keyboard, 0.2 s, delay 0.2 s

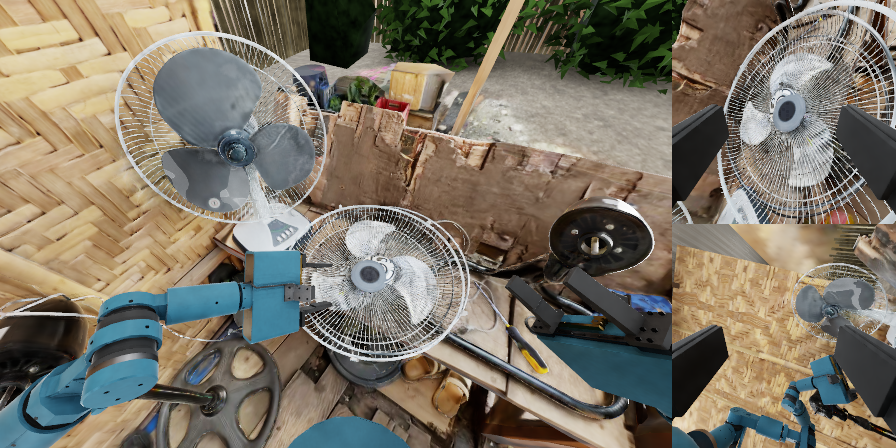R 235 277 124, -67 -36 65, -13 92 37, 71. L -54 434 211, 74 57 37, -4 58 -81, 72. Camera 727, -5 76 65, 100 7 0

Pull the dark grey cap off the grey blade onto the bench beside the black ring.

L> a21 r7 w41 k1 q11 l3
